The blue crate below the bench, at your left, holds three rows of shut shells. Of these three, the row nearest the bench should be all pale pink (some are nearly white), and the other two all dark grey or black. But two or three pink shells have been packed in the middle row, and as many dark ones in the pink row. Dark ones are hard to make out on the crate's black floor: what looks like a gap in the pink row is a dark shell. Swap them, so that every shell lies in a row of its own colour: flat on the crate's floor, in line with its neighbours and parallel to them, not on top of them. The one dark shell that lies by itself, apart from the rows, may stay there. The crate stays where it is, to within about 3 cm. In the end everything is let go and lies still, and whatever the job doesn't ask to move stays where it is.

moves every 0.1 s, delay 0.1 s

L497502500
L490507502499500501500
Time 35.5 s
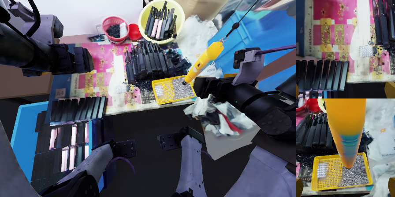C569 R555566295490555583599499512093 L444568300493588547599500515093

L478514503497500501500
L464523505496500502500
L452532505494501502500
L443539501494503502500
L435544495495505502500
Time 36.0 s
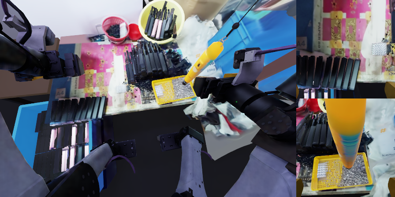C569 R555566295490555583599499512093 L432576299490591539598503520093

L430550487496507501500
L428555477497508501500
L428559467498509500500
L432561456499509500500
L439562447501510499500
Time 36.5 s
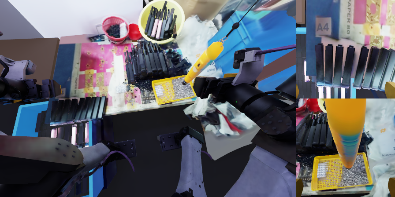C569 R555566295490555583599499512093 L402599286491595529597502522093

L449562440503510499500
L460561436504510500500
L471558436506510500500
L481554439507510501500
L489549445508509501500
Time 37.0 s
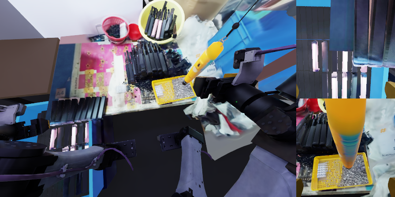C569 R555566295490555583599499512093 L383625256495596528598499522093

L497543453508509502500
L503535464508508502500
L505526475507507501500
L505517488507506501500
L505510499506505500500
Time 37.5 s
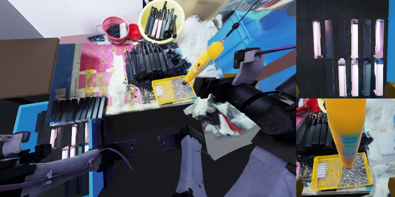C569 R555566295490555583599499512093 L381640236494595532598500519093

L507506505506504499500
L508504507505503497500
L508504507505502496500
L508504506505501496500
L508504506505501496500
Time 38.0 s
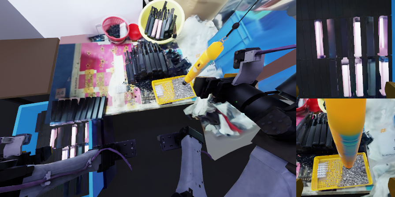C569 R555566295490555583599499512093 L380641235492594533599503515093

L508504506505501496500
L508504506505501496500
L508504506505500496500
L508504506505500496500
L509504507505500495500
L509504506505500495500
L509504506505500495500
L509504506505500495500
L516512501505500494460
L523521495506500493460
L530528489505500492461
L530529487505500492482
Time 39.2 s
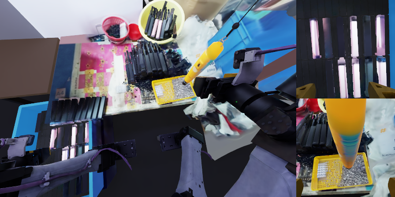C569 R555566295490555583599499512093 L383644233495594535599500516050

L525529483504500495490
L521529480504500498500
L517525482504501499500
L516527482504501500500
L515529482504502500500
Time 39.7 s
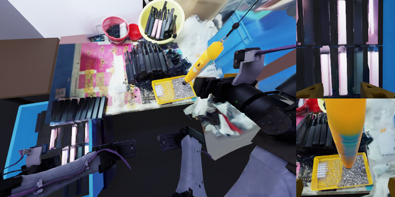C569 R555566295490555583599499512093 L392655224499593536598494519037

L515527485504501500500
L514531487504501499500
L513533490504502500500
L512532493504502500500
L511530498504501500500
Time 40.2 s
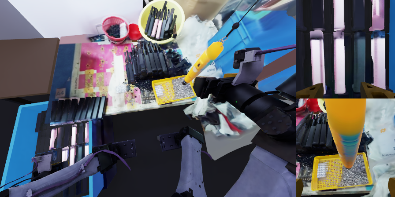C569 R555566295490555583599499512093 L396667216498593538598494519037

L507526502503501500500
L505523505503501500500
L505517506503501499500
L502511504503501500500
L499508503
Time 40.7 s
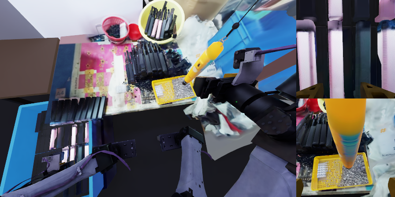C569 R555566295490555583599499512093 L397677215498593538598495519037

L498507502503501501500
L498505502
L495503500
L493503500502500502500
L492505499
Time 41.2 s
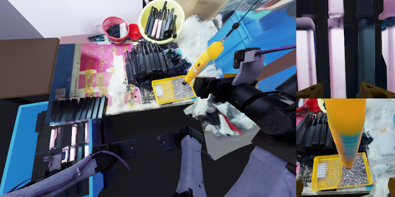C569 R555566295490555583599499512093 L396679214497593537598496518037

L493505499502500502500
L494504500
L497501501
L498500502
L499500502503499499500
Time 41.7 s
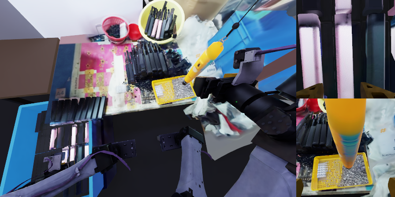C569 R555566295490555583599499512093 L394681213494593536598499518037

L499500502503499499500
L499500502503500499500
L500500503503500499500
L501500503503500499500
L501500503503499499500
L501500503503499499500
L502500503503499499500
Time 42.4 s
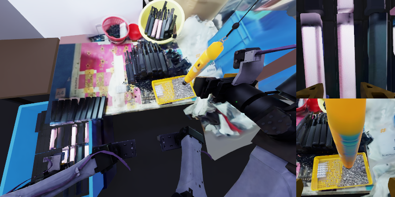C569 R555566295490555583599499512093 L393681213494593536598500518037

L502500504503500498500
L502500504504500498500
L503500504504499498500
L505500505504499498500
L508500507504499497500
L508503507504500497500
L508506507504499497500
L508509507504499498500
L508511507504499498500
L508511507504500498500
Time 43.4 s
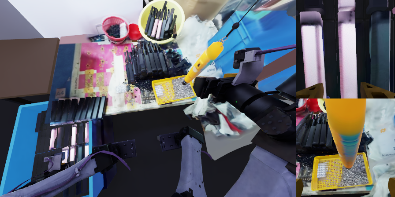C569 R555566295490555583599499512093 L393682213493593536598500518037

L508511507504500498500
L509511507504499497500
L509510507504499498500
L508507507504499498500
L508505506504500498500
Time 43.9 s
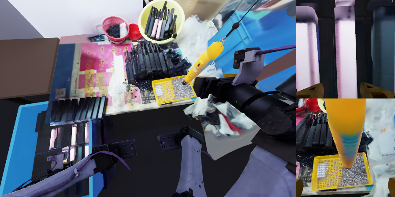C569 R555566295490555583599499512093 L394685213493593536598501518037

L508504506504500497500
L508504506503500497500
L508504506503500497500
L508504506503500497500
L508504506503500497500
L508503506503500497500
L508503506503499497500
L507503505503500497500
L506502505503500498500
L506502505503500498500
L506502505503500498500
L506501505503500498500
L506501505503500498500
L506501505503500498500
L506502505503500498500
L506502505503500498500
L506501504502500498500
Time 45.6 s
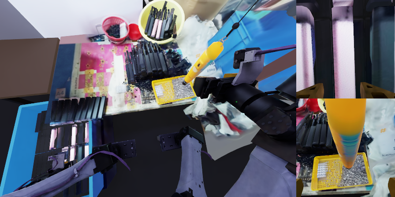C569 R555566295490555583599499512093 L394686214493593537598500518037

L505500504
L505500503
L505500503
L505500504
L505500504
L505500503
L505500503
L504500503
L505500503
L505500504
L505500503502500498476
L505500503502500498476
L505500503502500498486
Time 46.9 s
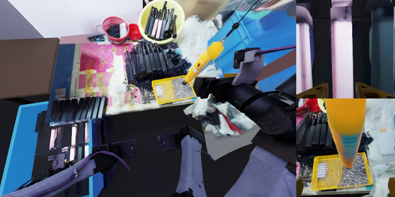C569 R555566295490555583599499512093 L394687214494593537598500518024

L505500503502500498491
L505500503502500498491
L505500503502500498491
L503482502
L501464501
L501453502
L497446500
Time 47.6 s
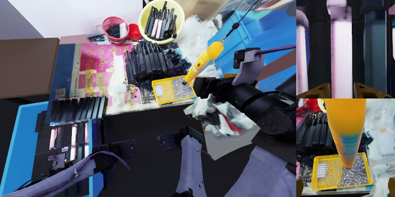C569 R555566295490555583599499512093 L396684214496592539598497518022

L488448502500499500490
L484454506
L474471505502499495490
L463483502502499494490
L457490499502499495490
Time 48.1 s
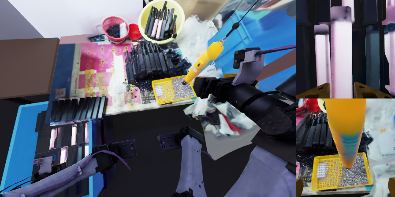C569 R555566295490555583599499512093 L389671213495592538598498517022

L463498500502498494490
L478498503503498493490
L475495502502498494490
L470494501502498495490
L472495501501499496490
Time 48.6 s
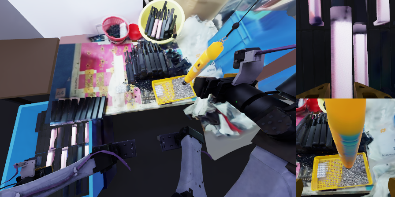C569 R555566295490555583599499512093 L373671210497592538598496517022

L476497503501499497490
L482499505501499496490
L482501504501498496490
L488499505501498496490
L492500503501499498490
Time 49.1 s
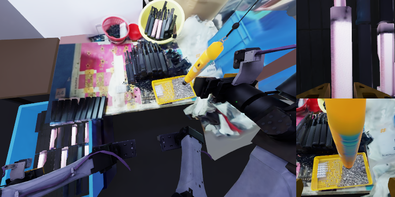C569 R555566295490555583599499512093 L363673208497592538598496518022

L495500501500499499490
L493502500500499501490
L492502499
L491502497
L491503496499499503490
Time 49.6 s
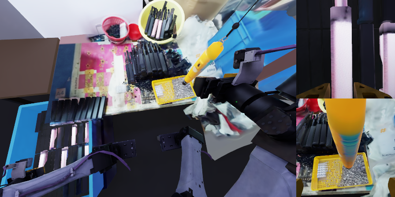C569 R555566295490555583599499512093 L362675209498592539598494518022

L491503496499499504490
L491502495499499504490
L491501496499499504490
L493501497
L493500498
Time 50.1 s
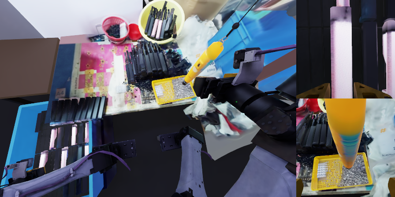C569 R555566295490555583599499512093 L362676208497592539598495518022

L493500498
L494500498
L494500498
L494500498
L494500498
L494500498
L494500499
L494500499
L496500499
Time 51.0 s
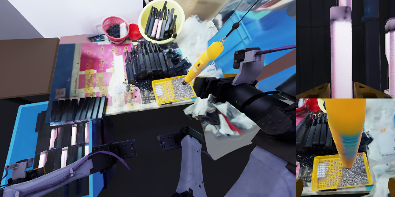C569 R555566295490555583599499512093 L361677208496592538598497518022

L497500499
L497500499
L497499499
L497499499
L497499499
L497499499
L497499499
L497499499
L497499499
L497499499
L498505499
L498511499
L499515500
L498517499499500501490
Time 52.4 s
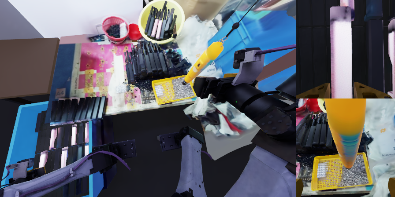C569 R555566295490555583599499512093 L361679208495592538598497518022

L497510499
L496508499
L497508499
L498509499
L499508500
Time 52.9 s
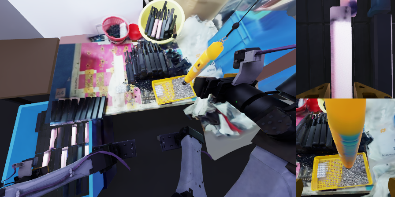C569 R555566295490555583599499512093 L361684208495592538598498518022

L499506500
L498506499
L498507499
L499508500
L499505500
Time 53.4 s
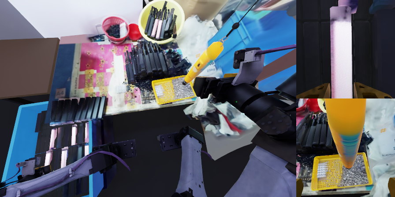C569 R555566295490555583599499512093 L361686208495592538598498518022

L499504499
L499504500
L499504500
L499504500
L499504499
L499504499
L499504500
L499504500
L499504499
L499504499
L499504499
L499504500
L499502500499500501514
L500499500499500500509
L500499500500500500506
L502498501
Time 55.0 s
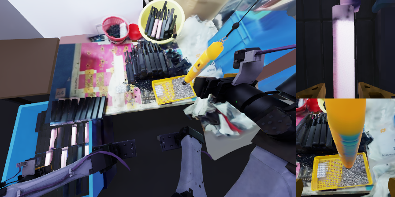C569 R555566295490555583599499512093 L361687208494592538598499518032

L497475499499500501500
L492452497499500502500
L502450508
L512448520499500500500
L523454530
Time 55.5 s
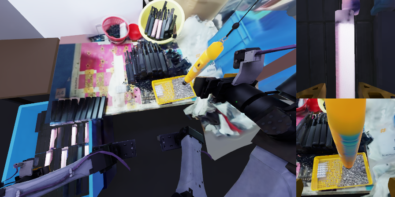C569 R555566295490555583599499512093 L361682208493592538598500519031

L515468525
L515479527499500500500
L516483526
L523483530
L522481532498500503500
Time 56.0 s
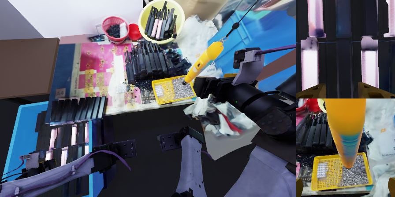C569 R555566295490555583599499512093 L373678219499592539598494518031

L517482531498500505500
L516484529498499505500
L518485529498499505500
L519486530498498505500
L518486530498498505500
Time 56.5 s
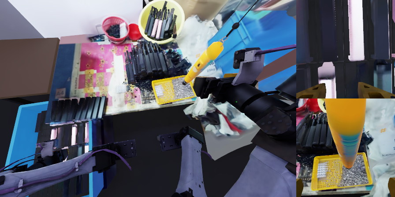C569 R555566295490555583599499512093 L386677231501592539598491517031

L517486531498498505500
L517486531498498506500
L516487530499498506500
L515490528499498506500
L511493524499498506500
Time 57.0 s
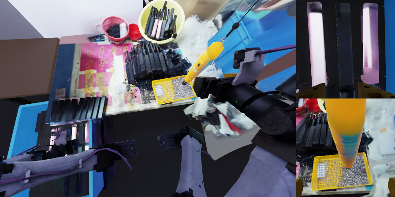C569 R555566295490555583599499512093 L399677244503593538598491516031

L508494522500498506500
L501492514500497506500
L494496506500497505500
L490499501500498505500
L492503500500499504500
